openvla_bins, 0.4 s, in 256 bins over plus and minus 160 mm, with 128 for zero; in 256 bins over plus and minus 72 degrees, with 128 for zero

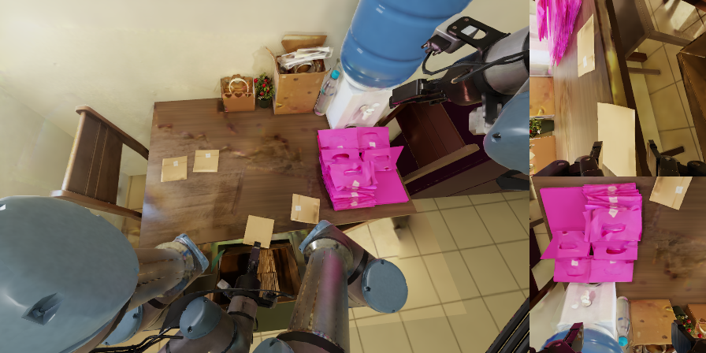R 321 -166 442, -5 -10 99, -100 7 -5, 88. L -29 255 701, 16 -55 82, -15 80 57, 48. Camera 769, 3 -40 -91

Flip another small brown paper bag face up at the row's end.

128 128 128 128 128 128 255 128 129 129 129 128 126 140
